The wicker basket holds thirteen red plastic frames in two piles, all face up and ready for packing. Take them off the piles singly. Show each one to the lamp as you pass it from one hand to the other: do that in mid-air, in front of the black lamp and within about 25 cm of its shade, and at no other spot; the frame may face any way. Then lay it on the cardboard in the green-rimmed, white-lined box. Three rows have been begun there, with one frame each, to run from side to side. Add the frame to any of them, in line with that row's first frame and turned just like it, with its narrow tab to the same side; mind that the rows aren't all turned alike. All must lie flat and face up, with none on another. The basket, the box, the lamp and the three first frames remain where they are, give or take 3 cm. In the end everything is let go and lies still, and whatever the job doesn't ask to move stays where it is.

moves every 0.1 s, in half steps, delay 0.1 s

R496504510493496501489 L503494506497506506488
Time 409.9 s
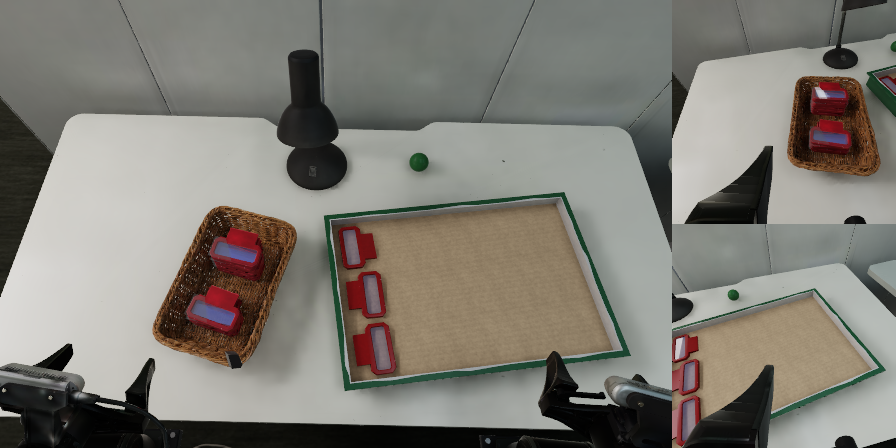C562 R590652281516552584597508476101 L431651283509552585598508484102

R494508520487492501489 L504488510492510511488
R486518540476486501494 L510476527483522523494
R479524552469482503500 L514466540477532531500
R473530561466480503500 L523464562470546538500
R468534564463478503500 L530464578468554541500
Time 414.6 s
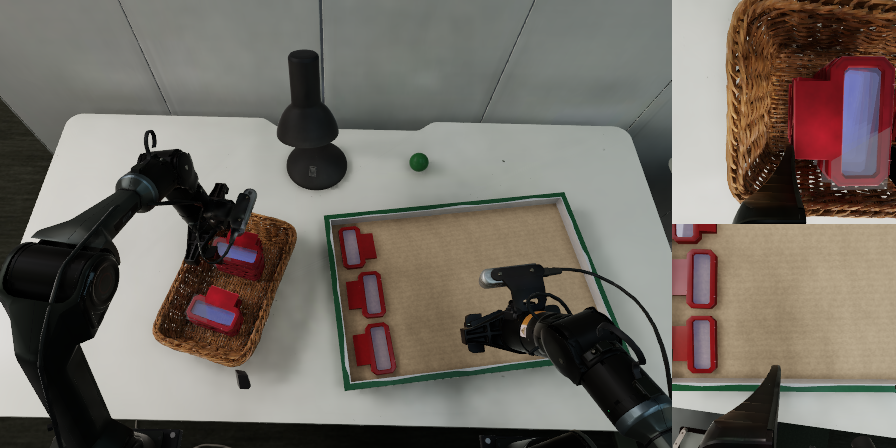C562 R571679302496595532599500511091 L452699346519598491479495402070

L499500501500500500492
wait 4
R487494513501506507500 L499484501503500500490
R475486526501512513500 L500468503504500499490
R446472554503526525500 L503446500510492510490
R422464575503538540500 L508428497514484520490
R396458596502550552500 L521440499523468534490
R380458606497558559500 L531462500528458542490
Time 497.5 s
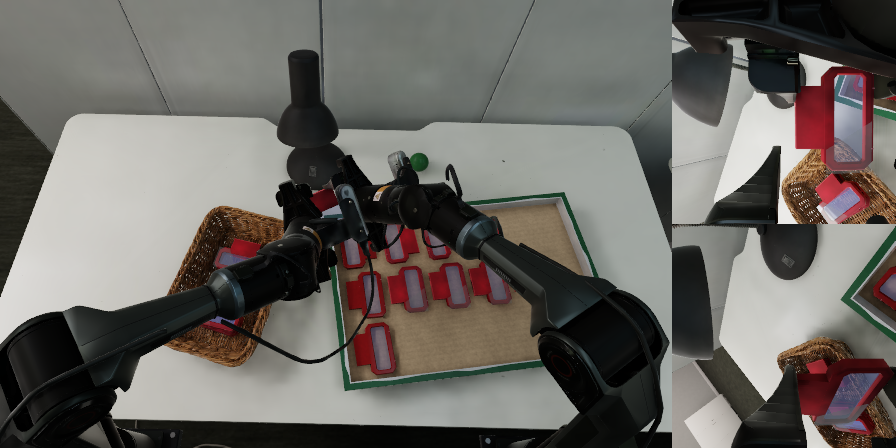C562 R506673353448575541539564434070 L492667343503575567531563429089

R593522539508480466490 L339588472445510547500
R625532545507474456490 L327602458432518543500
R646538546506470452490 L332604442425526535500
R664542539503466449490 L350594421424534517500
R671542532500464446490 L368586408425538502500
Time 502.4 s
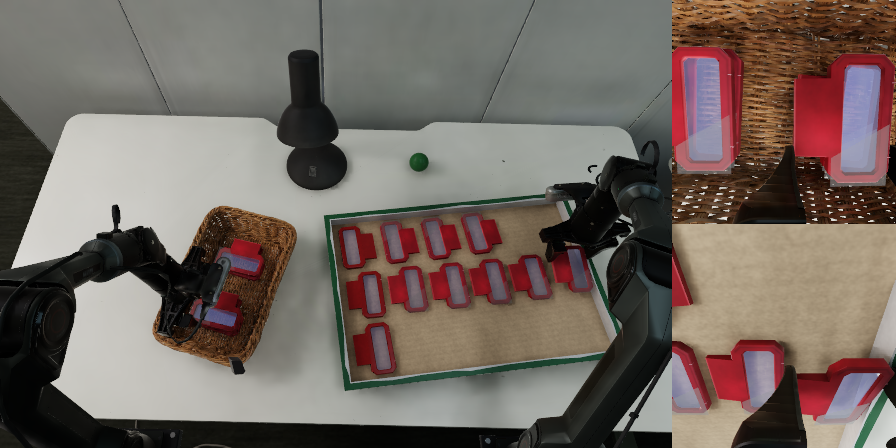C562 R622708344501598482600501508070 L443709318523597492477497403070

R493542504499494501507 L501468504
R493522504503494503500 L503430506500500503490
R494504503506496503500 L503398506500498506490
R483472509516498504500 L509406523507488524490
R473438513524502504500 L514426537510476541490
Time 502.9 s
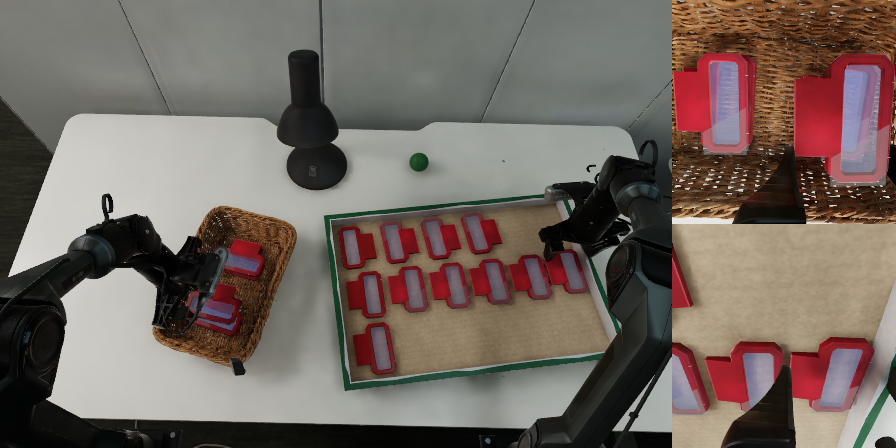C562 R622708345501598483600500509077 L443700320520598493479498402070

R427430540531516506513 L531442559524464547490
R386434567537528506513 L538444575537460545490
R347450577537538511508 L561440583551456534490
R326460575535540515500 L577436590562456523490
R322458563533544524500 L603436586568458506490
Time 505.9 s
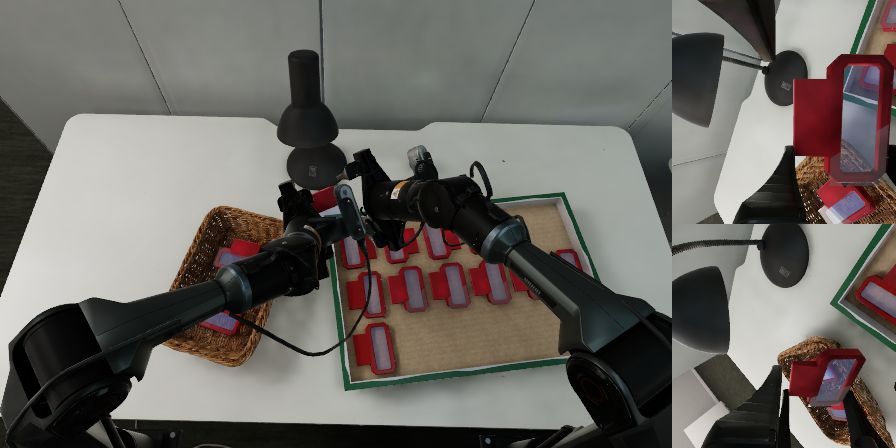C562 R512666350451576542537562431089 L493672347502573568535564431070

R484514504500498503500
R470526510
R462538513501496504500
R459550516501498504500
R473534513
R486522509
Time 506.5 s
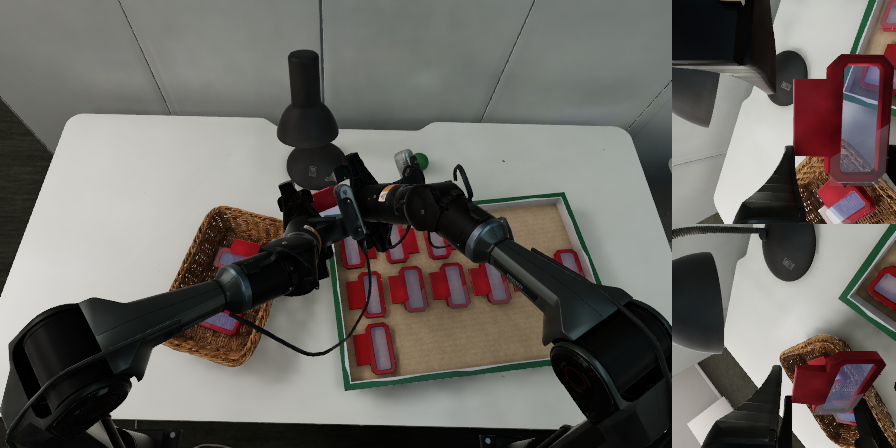C562 R506670351448574543536564432089 L493672347502573568535564431070

R496512504
R499510501
R499510501
R499510501
R499508501497498500473
R500506500497500500473
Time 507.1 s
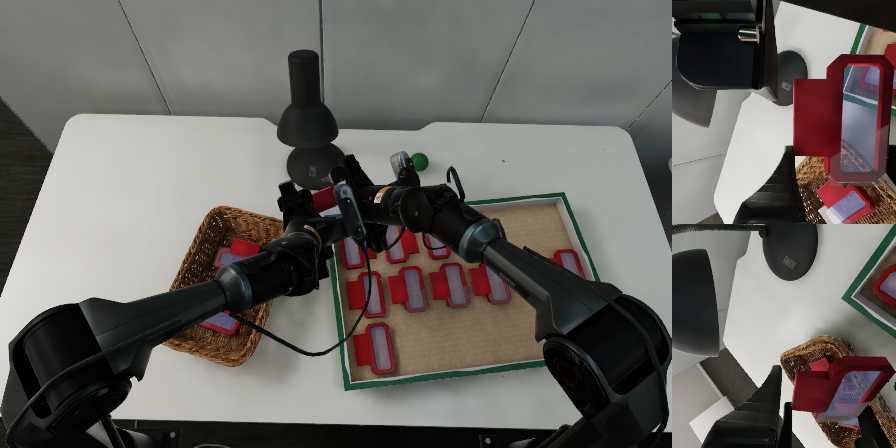C562 R505672352447574542536564432079 L493672347502573568535564431070

R500502500500500500484
R501500501500500500492
R501500501500500500492
R501500501500500500492
L499498499500500500521
L499498499500500500521
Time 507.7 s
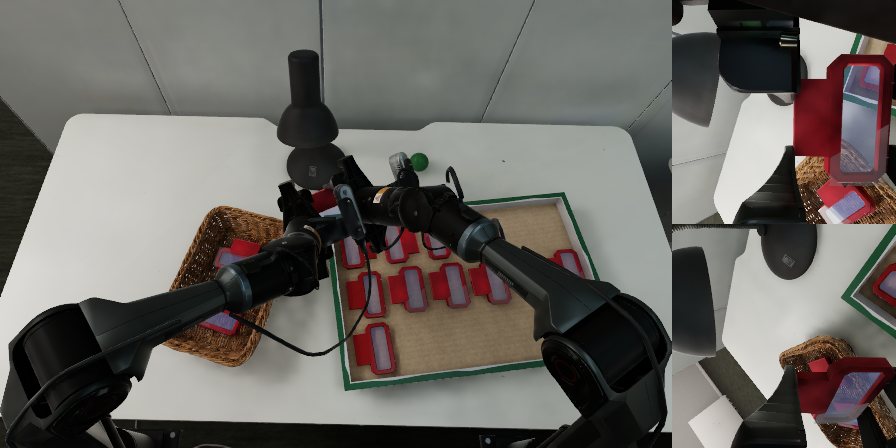C562 R505673352447574542536564432070 L493672347502573568535564431076

L499486487500500500514
L499476476
R511508491497492492490 L467490473487500513500
R524520484497484483490 L435512477476498527500
R544540465493466467490 L393556492455502540500
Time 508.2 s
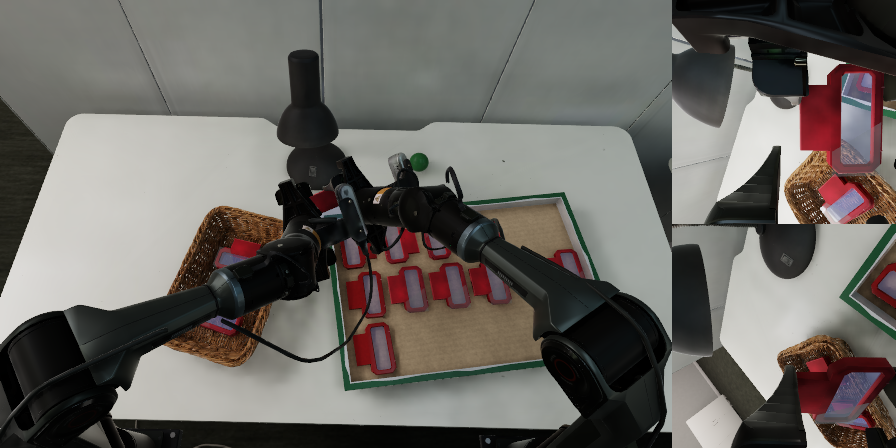C562 R505673351448575540538563433070 L493668345503573568532564430089

R562556452491454458490 L366584507439506547500
R583576428484438448490 L363596507428516538500
R596590409479428442490 L370604497419526527500
R603596391470420442490 L391596487419534507500
R606594382466418443490 L407586480424540492500
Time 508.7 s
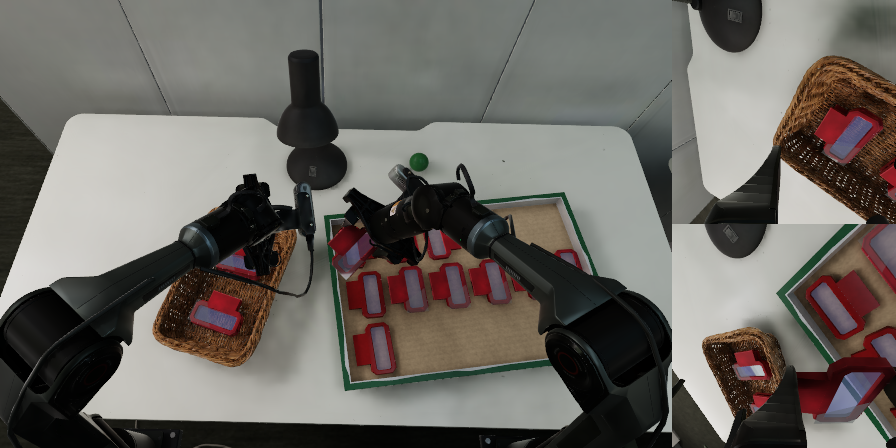C562 R518685339461590517576542450070 L468682346487593534512536407089

R607586378460416449490 L428570485435546472500
R607576375459418453490 L442556487445548456500
R596558390460428463490 L458550497462544451500
R586544402463438469490 L472550503476540448500
R569530422469450477490 L486552503486526460500
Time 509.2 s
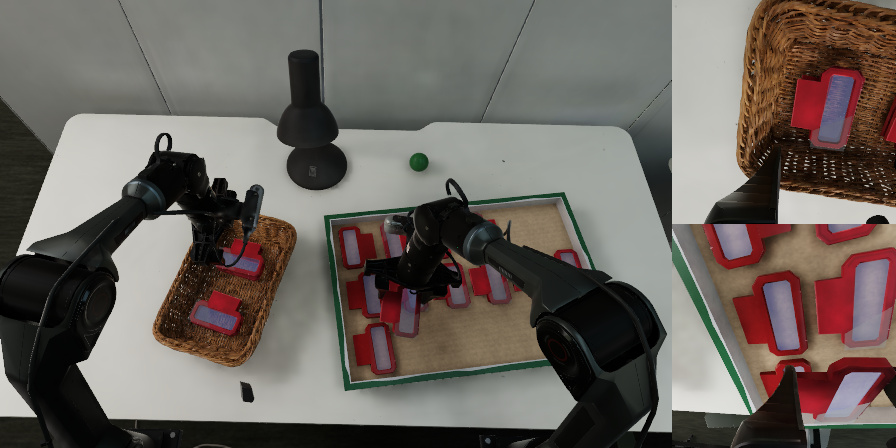C562 R537699317490597480599509493070 L452695347512599499487500401089

R559520435473460482490 L499552499491516475500
R541512456482474487490 L504534496494506486500
R527506473487486490490 L506522494496502493500
R516504484493494493490 L503514492494500494500
R513502487494498494490 L503514489493500496500
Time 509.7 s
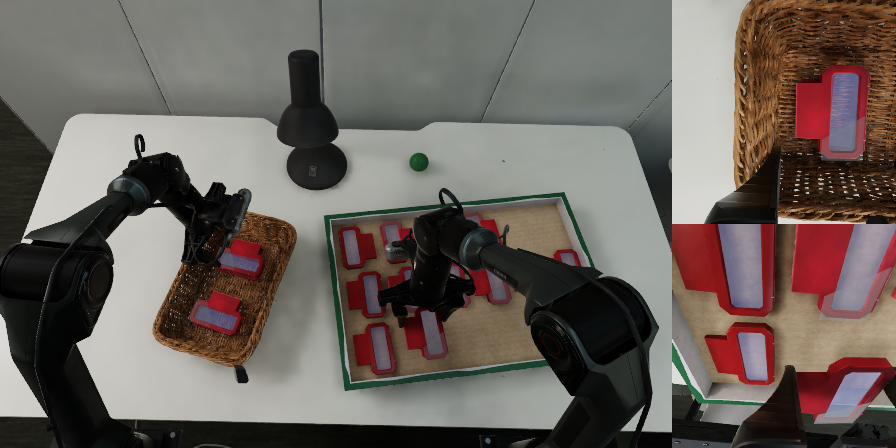C562 R545702309503594467599502513070 L451700348524597495477501403089

R511502489496498496490 L503514489493500496500
R511502489496498496490 L503514489493500496500
R510502490 L501510490494500497500
R507500493 L501506493
R504500496 L500502494
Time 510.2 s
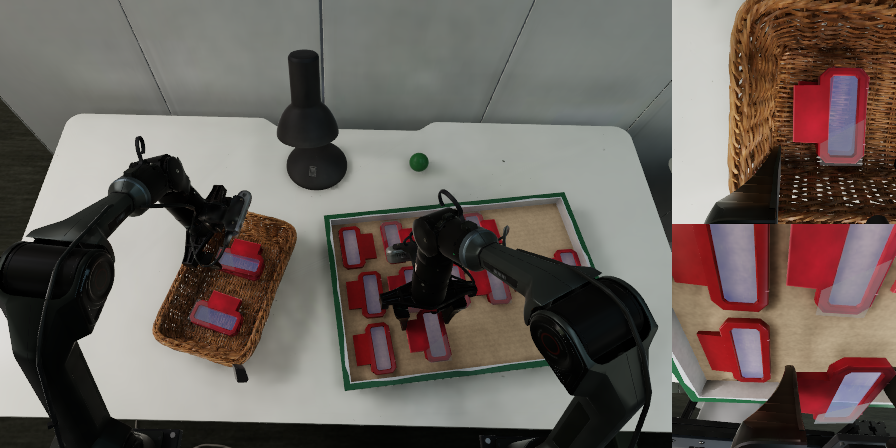C562 R546702308505594466599500514070 L451702347526596493478499403089

hold
hold
hold
hold
hold
hold
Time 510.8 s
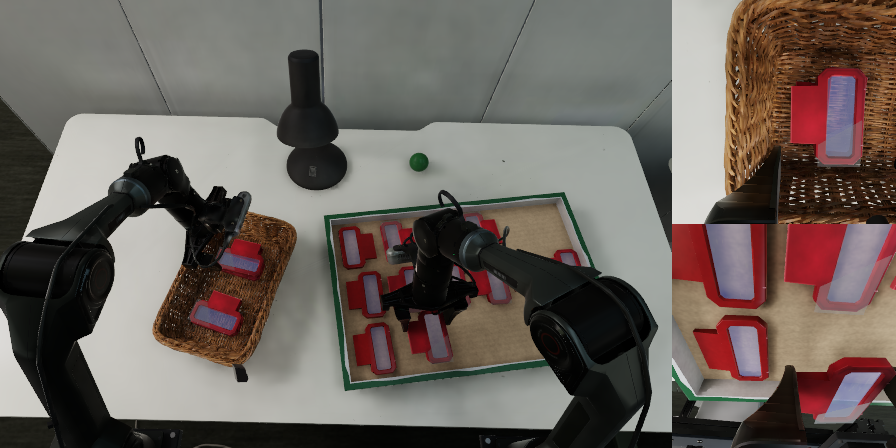C562 R546702308505594465599500515070 L451702346526596492478498403089

hold
R496512501 L500520503
R493526501499502499490 L499538504499500501500
R490544501 L499552504
R486556503499502501490 L497556508503502503500
R486550503 L497538508
R487542504 L499518510
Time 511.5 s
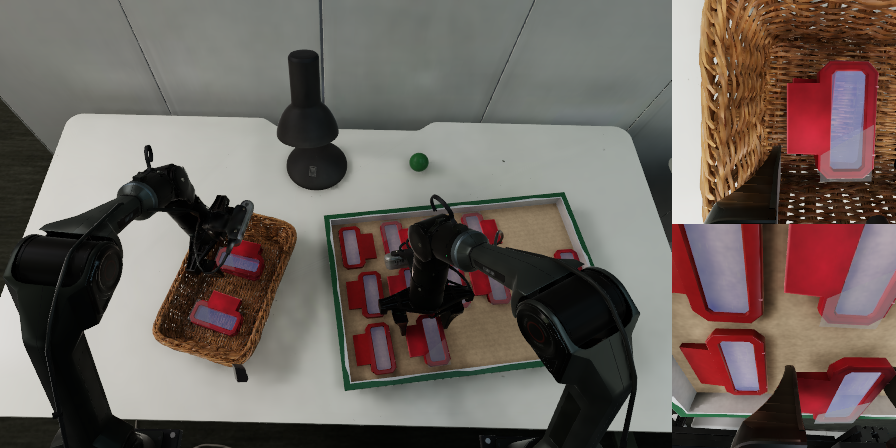C562 R546709307507593463599499515070 L451710345525596490477496403089

R489524503 L500504508
R489512503 L501502510
R489504503 L501500510
R489504503 L500500508
R490504501 L501500507503498500473
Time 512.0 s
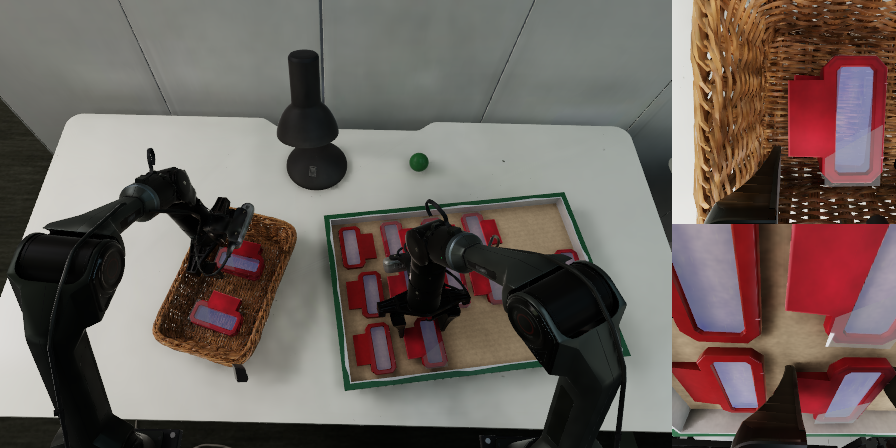C562 R546712307507593463599498514070 L451711346525596490476496403089

R492504503 L500500506501498501473
R492502503 L500500503500500500485
R496502501 L500500503500500500492
R497500500 L500500503500500500492
L501500501500500500492
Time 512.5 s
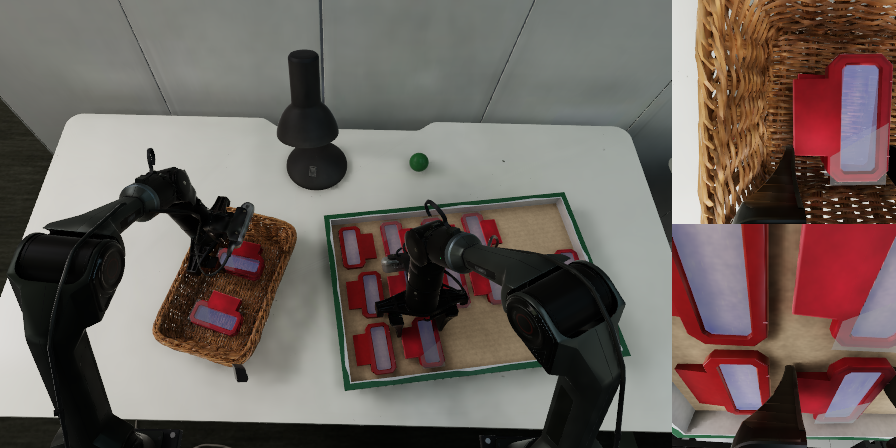C562 R545713308505593464599500514070 L451711346525597491476497403070

R500500500500500500514 L500480503
R500500500500500500511 L501462504
R499480501503500500507 L503422500500498503490
R499462504506500500500 L501388496500496508490
R494428511513506501500 L510402493509480531490
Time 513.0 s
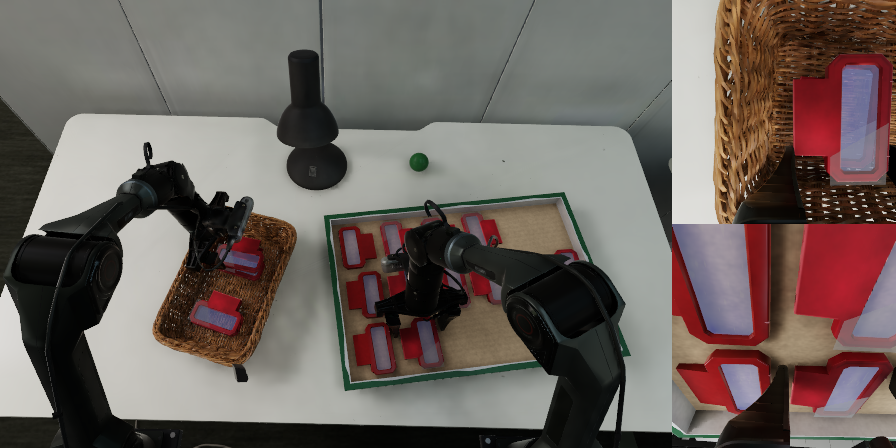C562 R545712308505593464599500514080 L451706347525597492478497402070

R492398517520512503500 L520432489516464552490
R465390561533544515510 L538454496531452557490
R441394602542570525510 L545460508545450554490
R427394630545590537506 L567448524565452534490
R422390640547600544500 L585432531576456517490
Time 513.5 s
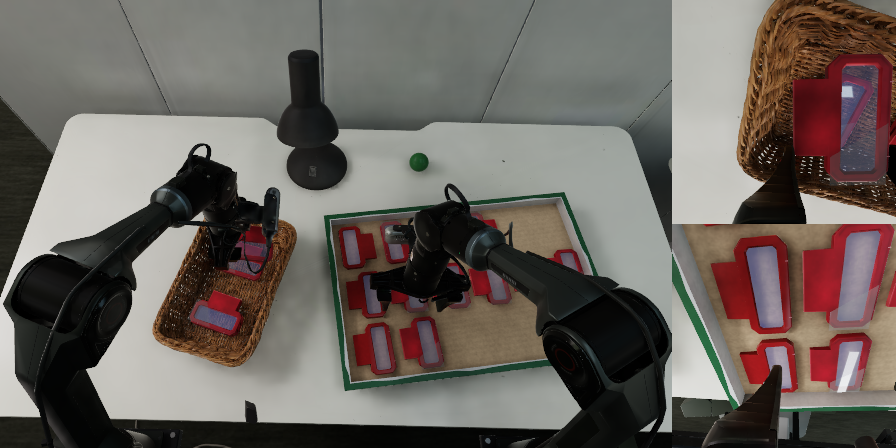C562 R536694319488598485599510487089 L459693347489599513505514401070

R417384640543602554500 L613416525583464493490
R411380635538602561500 L633404517585470477490
R411384618531594565500 L636406503573482463490
R415390602526586565500 L629412493562490457490
R434410572518564552500 L596432489542496463490
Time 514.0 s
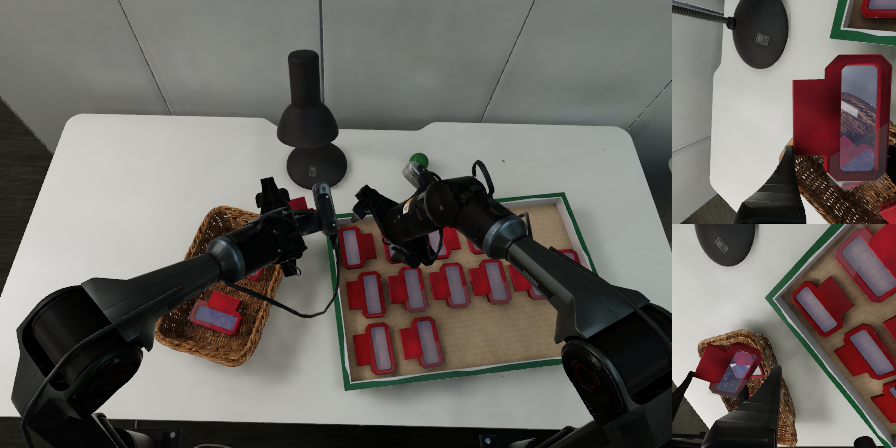C562 R520677341460589523566545440090 L482680349490583555525556421070

R448424552514546542500 L571446489530500470490
R472446531510526527500 L538464493517502483490
R486462520507514516500 L517476497510502490490
R494470511507506507500 L507482499506502494490
R497474508507504504500 L504484499504502496490
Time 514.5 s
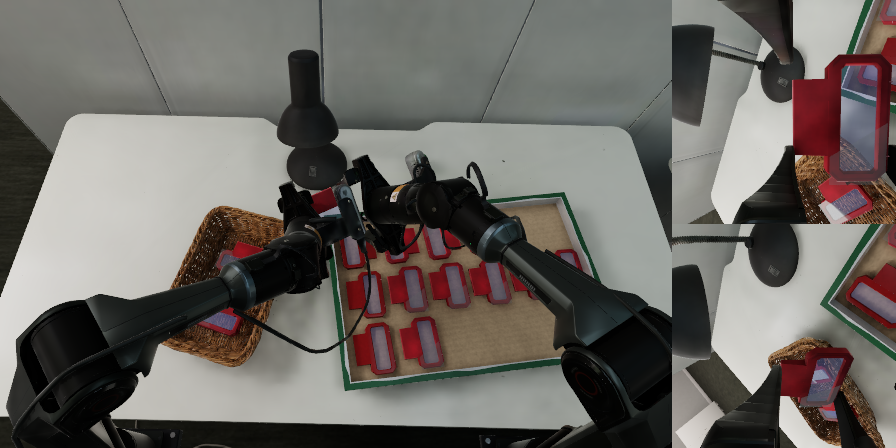C562 R512670349451578539539559429090 L493674347500574567535563430070

R497474508507502504500 L503484500506502497490
R499474510507502504500 L503482500506502497490
R500480508 L503486500
R500486506 L504492499
R501492504 L501496499
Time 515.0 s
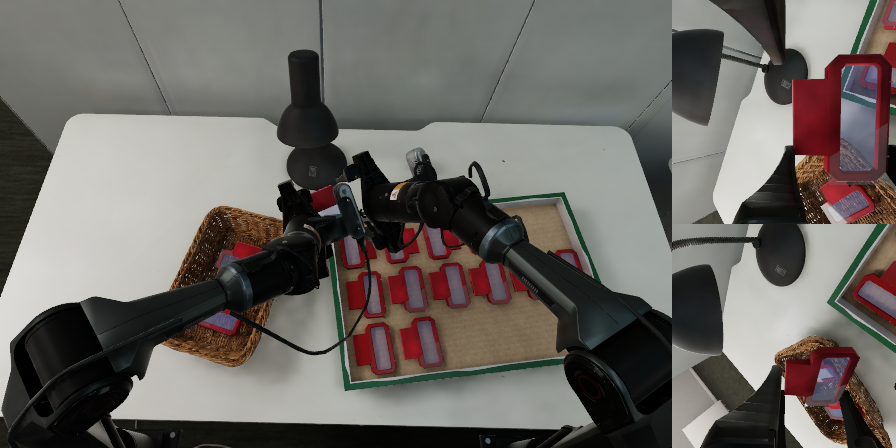C562 R511667349450577541537561430090 L493672347502573568535563431070

hold
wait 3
R487514507
R472526514500498500500
R462538518
R459548516499496501500
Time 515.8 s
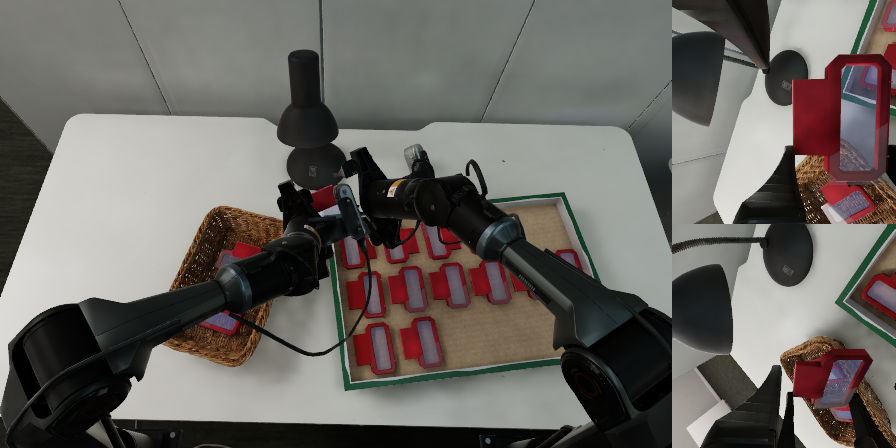C562 R509668352450575542536563432090 L493671347502573569535564431070

R472538509
R483524503
R490512499
R492508497
R492510497
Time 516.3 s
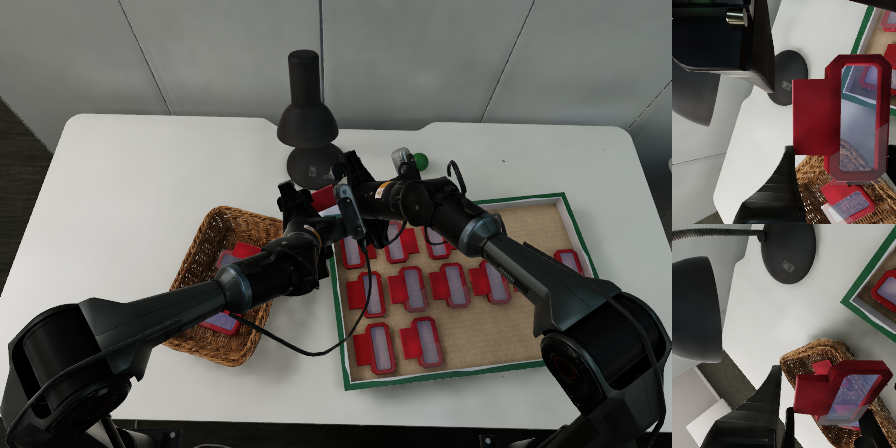C562 R506672353449575542536563432090 L493671347502573569535564431070

R494508497
R496506499499498499472
R499504499499500499472
R500502500500500500484
R500500500500500500493
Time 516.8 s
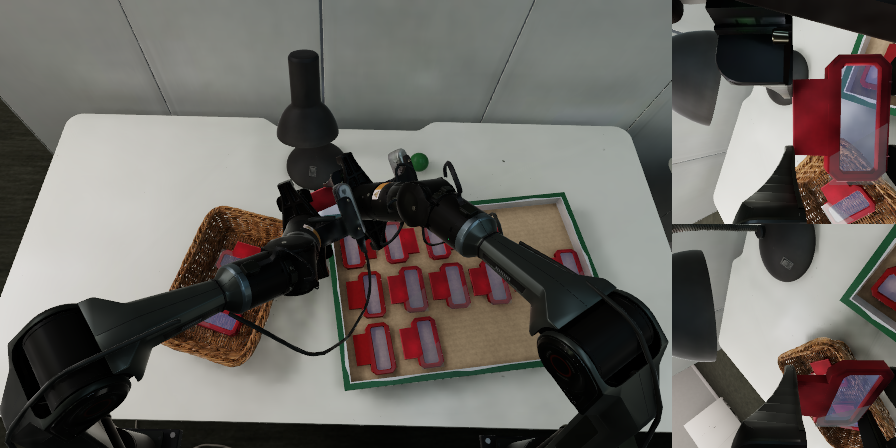C562 R505673353449575541537563432070 L493671347502573569535564432070

R500500500500500500493
R500500500500500500493
L501500499500500500521
L501500499500500500521
L501488487500500500514
L500476477
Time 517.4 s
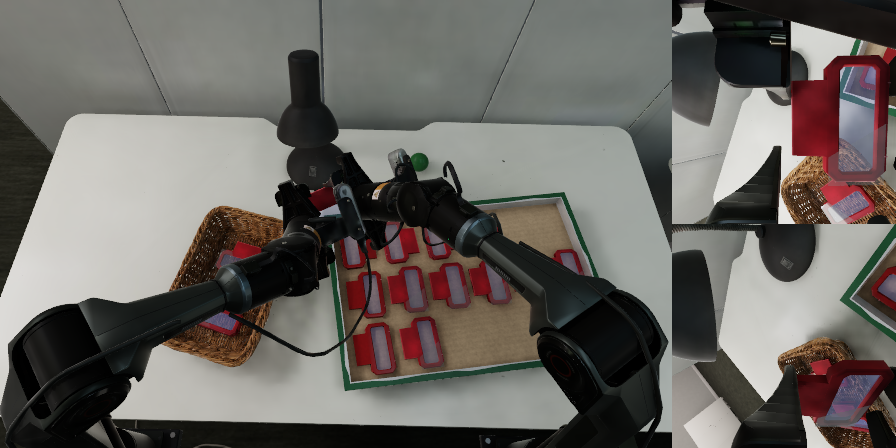C562 R505673353449575541537563432070 L493671347502573569535564431089

R516512493499492490490 L470482470492502511500
R530522487499486482490 L439496465482502521500
R555542476496472467490 L395534472466504534500
R578558465494464458490 L367564478455508543500
R609576450487452448490 L350582475445514541500
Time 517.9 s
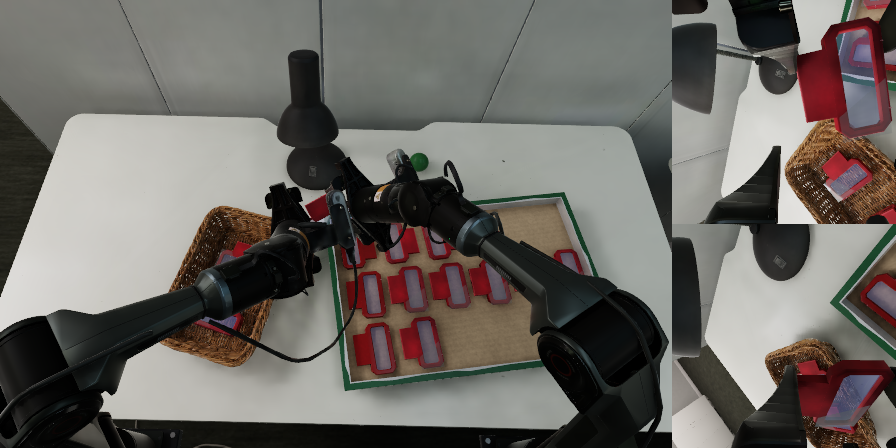C562 R508675351452580536549559436070 L486670342498579562525560424089

R627586438483444441490 L349586462439520538500
R638584423477438443490 L360580445434528527500
R643582416473434445490 L371576431431532516500
R643574408467432451490 L391566420432536500500
R641566401465432456490 L408558414436540487500
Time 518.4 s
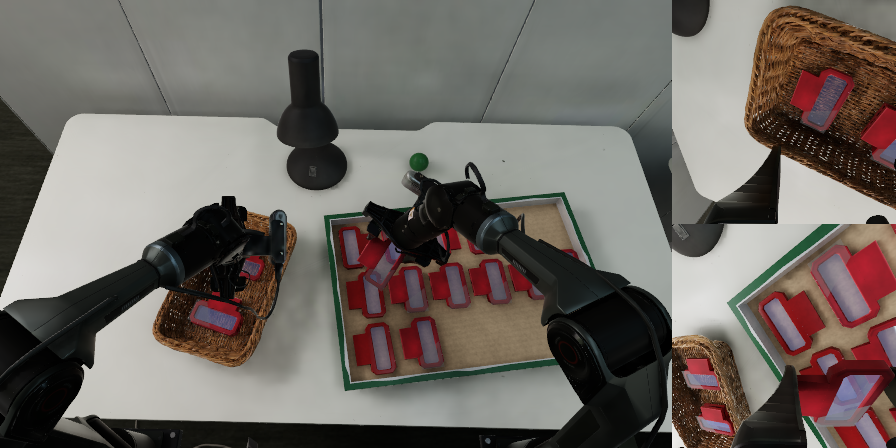C562 R535692337476597507589525462070 L454687333487597523497523403089

R637558394460432463490 L433546417446542472500
R634552388455434469490 L450536419453542462500
R620540391453440476490 L473544436469536460500
R610530395455446480490 L487556451479528462500
R582520415462460487490 L496558470489516475500
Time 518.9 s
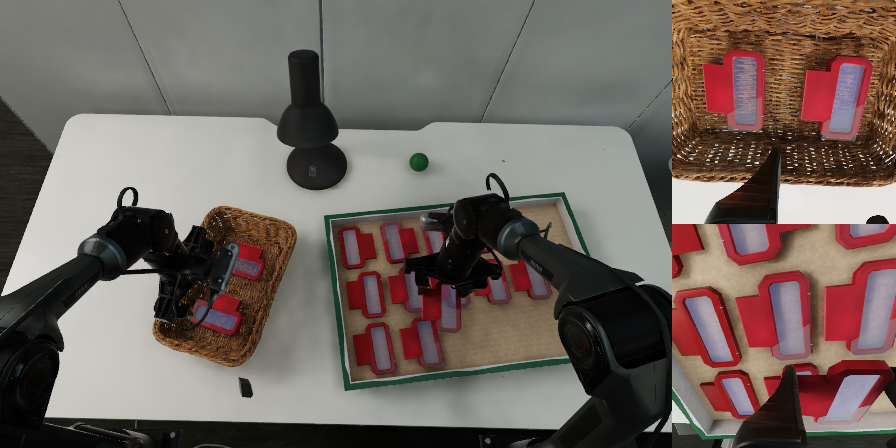C562 R556701321496598480600504498070 L443694320508600497474499403089

R562514432469470492490 L500554486494506483500
R538508456480484494490 L501536493496500493500
R524504470487492496490 L500522494
R517502477490498496490 L501512493494498497500
R516500479492500497490 L501510493494496497500
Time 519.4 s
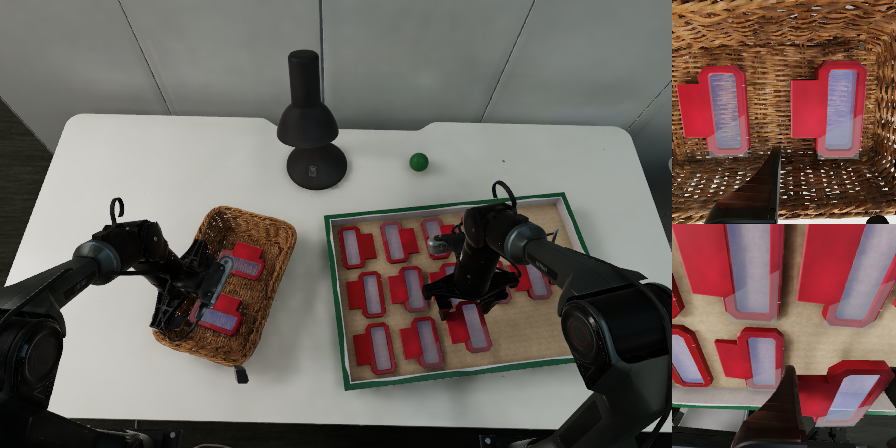C562 R564703313504595469599501515070 L443701319516599494468500405089

R514500480492500497490 L501510493494496497500
R514502480490500496490 L500510492494496497500
R513500484493500496490 L500508494
R507500490 L501504496
R504500493
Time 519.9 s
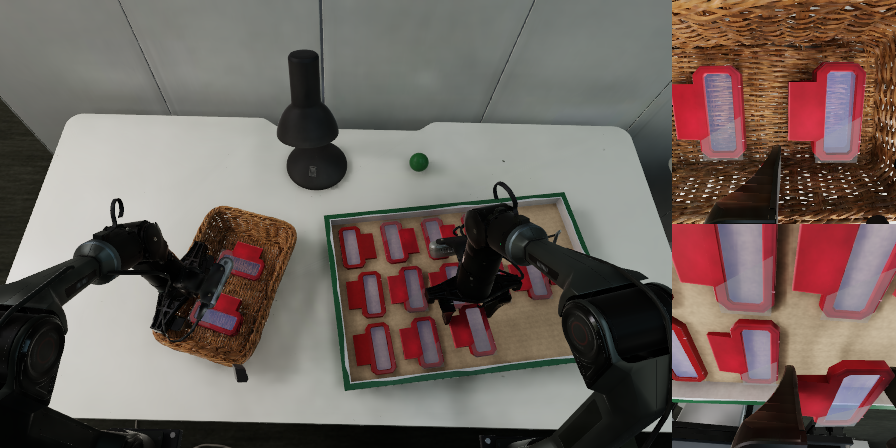C562 R566703311505594466599500515070 L443702318517598493469498405089

R501500499
hold
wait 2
R501514501 L499520501
R503526503 L499540504
R504542504 L497552506
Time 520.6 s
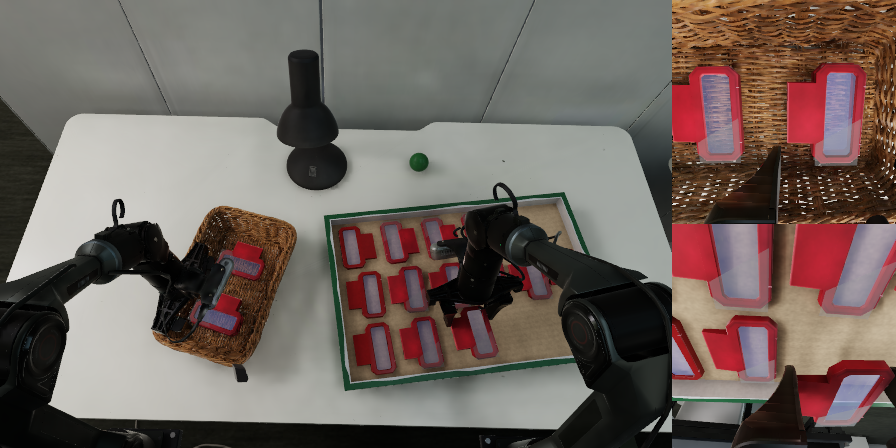C562 R566703310506593465599500515070 L443704317517598492469497405089

R501554507503502503490 L497552508
R500550508 L497534508
R499542507 L497516506
R496524507 L499504504
R496512507
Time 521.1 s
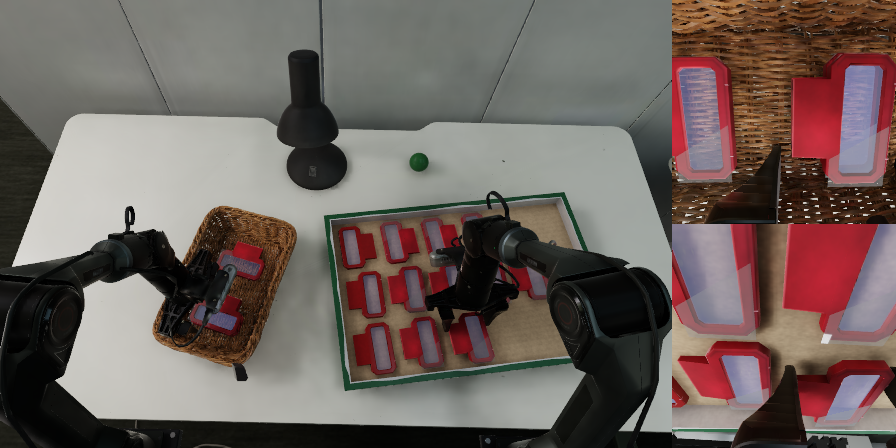C562 R567712310505593464599500514070 L443712318517598492469498405089

R497506506
R497504506
R496504504 L499500501500500500473
R496504504 L500500500500500500473
R496504504 L500500500500500500484
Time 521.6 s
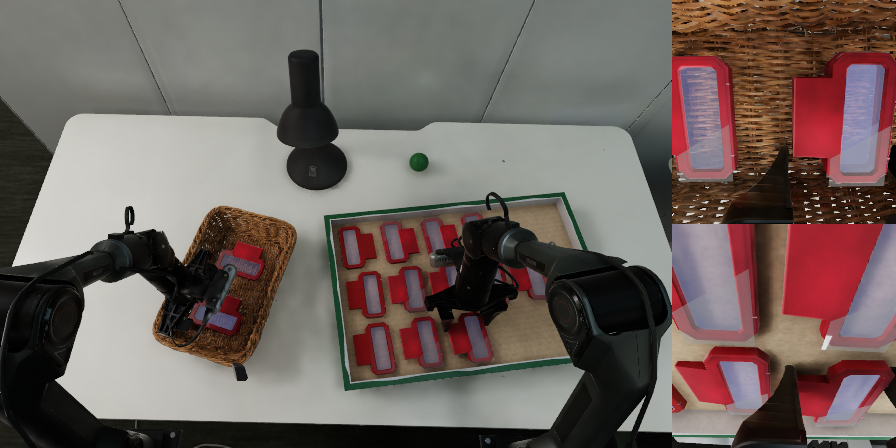C562 R567713310505593465599500514070 L443712318517598492469498405070

R497502503 L500498500500500500492
L500498500500500500492
L500500500500500500493
R497500500500500500514 L501482501
R499500499500500500511 L503464503
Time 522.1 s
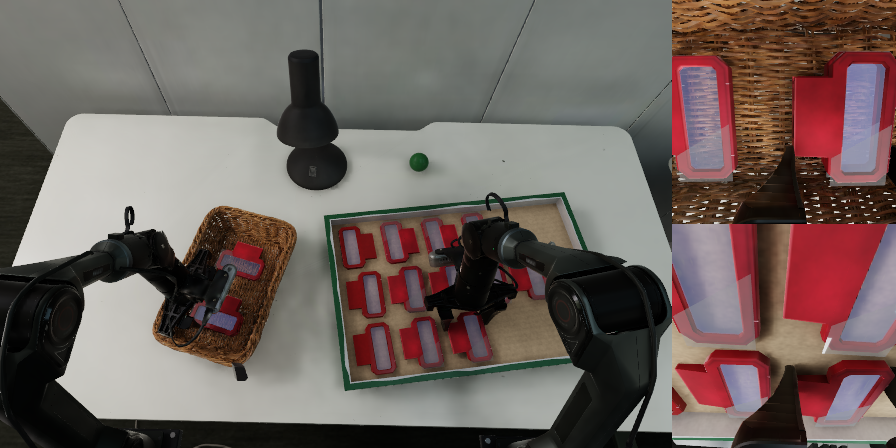C562 R567713311505594465599500514072 L443712318517598492469498405070

R499482501501500499507 L503426503
R499464501 L501394507
R492430509508504500500 L501404524507488521490
R486400517514510503500 L506428540513474538490
R448400555530532507510 L521452561527462547490
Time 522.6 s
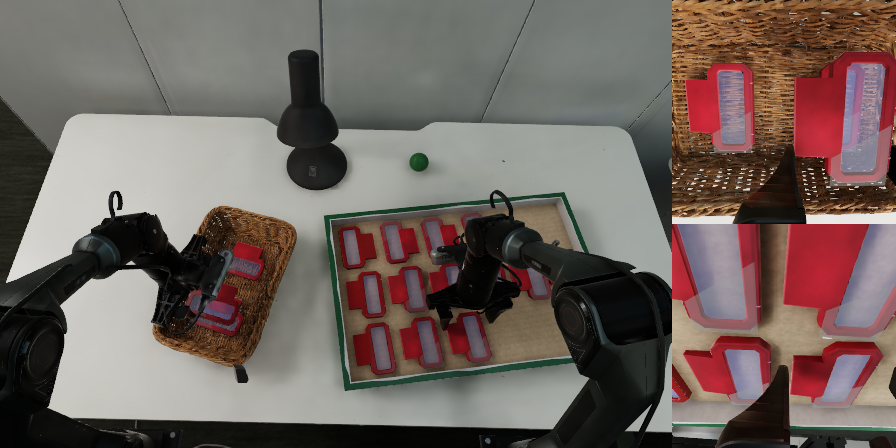C562 R567706311504595468599500513080 L444697321511599495475498403070

R411412586544554513510 L534460579540456545490
R383418603547570521506 L560452590554454531490
R370416611548578531500 L581448600564454521490
R364408608545580540500 L609438597571458503490
R360400601541580547500 L629428592574462489490
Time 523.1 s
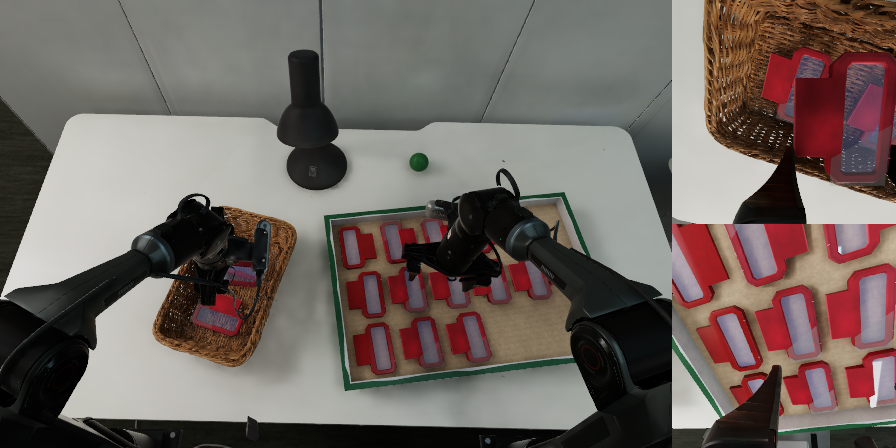C562 R549692327487599494597511477089 L454691334486597521500521402070

R359392591533578555500 L646422575572470473490
R359386585528578562500 L654418561568476463490
R371388572523570562500 L647422539558484459490
R386394561518564564500 L636426525548488457490
R412410545513548552500 L603440515534494466490
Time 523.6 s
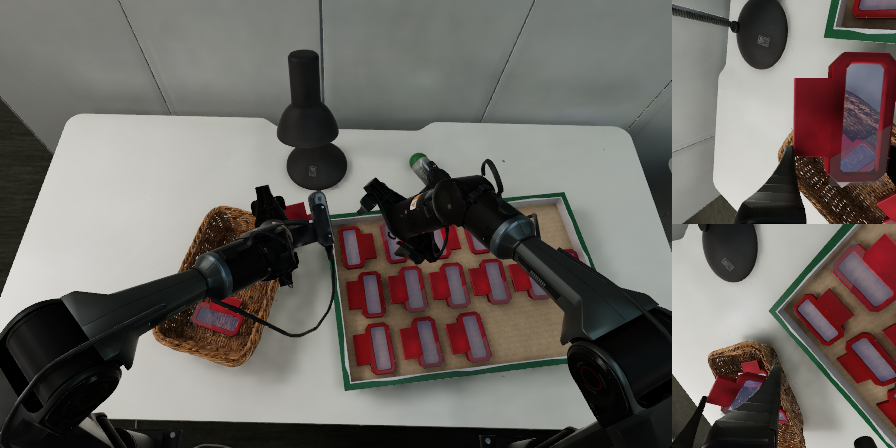C562 R520674345458586529558550436089 L483677346494580560527559424070

R435424534510536541500 L578452510524496473490
R460444523509520525500 L547468507514500483490
R479460513507510516500 L528476506510500490490
R487470507506504508500 L518482507507502493490
R492472506506502506500 L516482507506502494490
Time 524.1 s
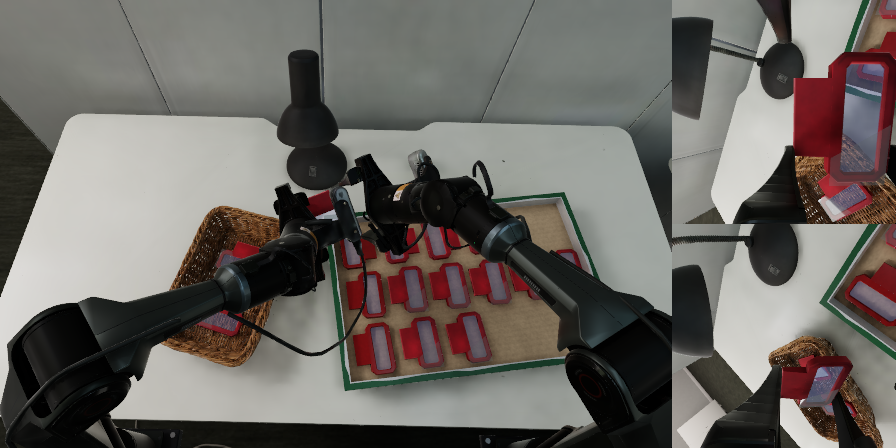C562 R513669348450578538539559429089 L491674346500575566535562430070

R492474506507502504500 L514482506507502496490
R492474506507500504500 L514484506506502497490
R493476504506500503500 L513486504504502496490
R496484504 L508490503
R499492501 L504496501
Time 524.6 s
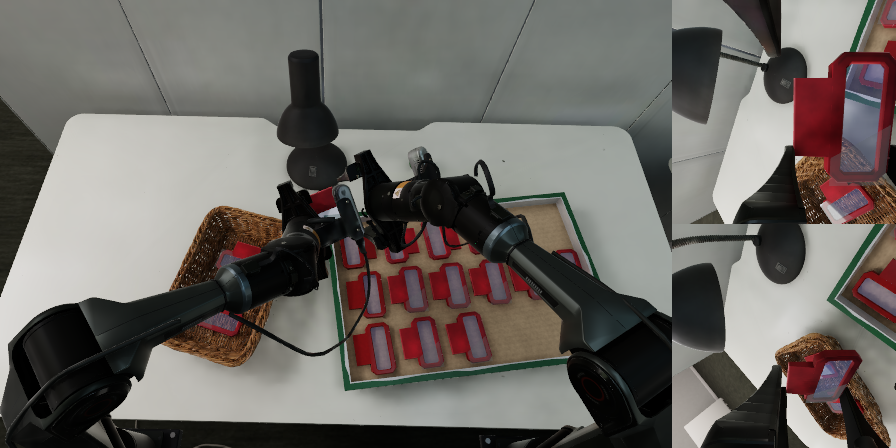C562 R512666349449576540537561430089 L493672347501573568535563431070

hold
hold
hold
hold
R487516504501498501500
R472530509
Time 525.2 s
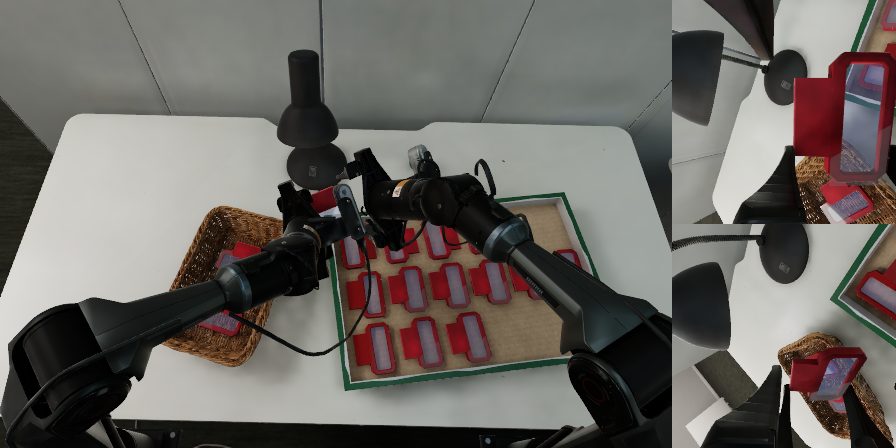C562 R511665349449576541537562431089 L493672347502573568535563431070

R463542514501496504500
R459554513
R473540510
R486524506
R494512503
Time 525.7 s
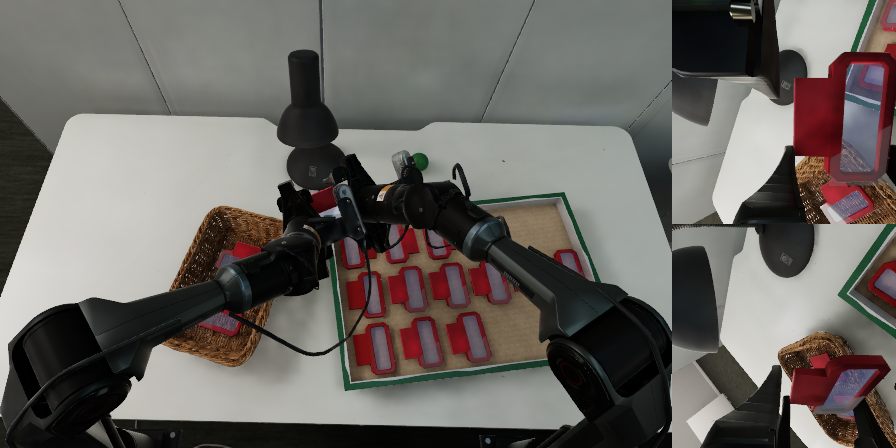C562 R506671351447575540537563432089 L493672347502573568535563431070

R497508503
R497508503
R499508501
R499508501500500500472
R499506501501500501472
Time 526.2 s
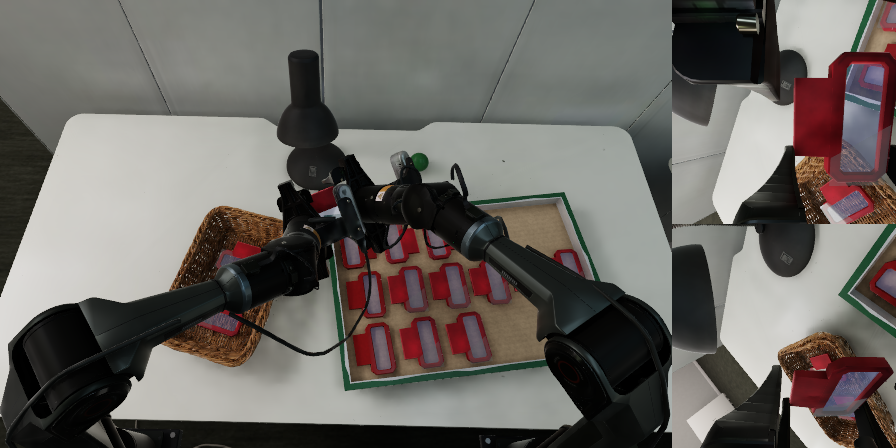C562 R505672351447574540537563432079 L493672347502573568535563431070

R500504500500500500484
R500504500500500500493
R501504499500500500493
R501504499500500500493
L501498499500500500521
